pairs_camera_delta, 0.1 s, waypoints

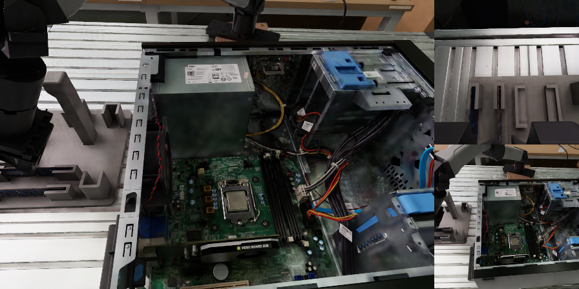R -291 32 403, -60 54 60, -5 -77 64, 17. Camera 388, 5 -61 -79

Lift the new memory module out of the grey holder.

position x=-3 y=+2 z=-3 rotation rx=-1.3 ry=-1.2 rz=+0.7 grip=+1
